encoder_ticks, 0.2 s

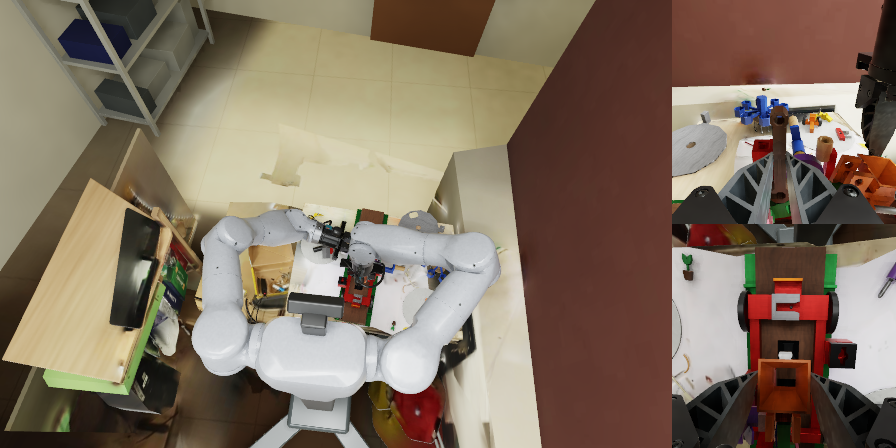R joints 11 -55 -35 -110 -4 -11 62, 320 -107 122, -5 -3 -100, 11 99 -3, 36. L joints 11 -73 43 -60 -92 -36 -47, 417 -103 143, -11 -97 -24, -99 11 1, 9. Camera -155 -47 1355, 48 3 -88, 10 -99 2
2175,1426,1653,793,2000,1917,2757,36,2175,1221,2534,1363,1000,1635,1512,9

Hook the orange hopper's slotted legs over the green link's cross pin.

2175,1426,1653,795,2001,1914,2756,0,2175,1221,2534,1363,1000,1635,1512,0
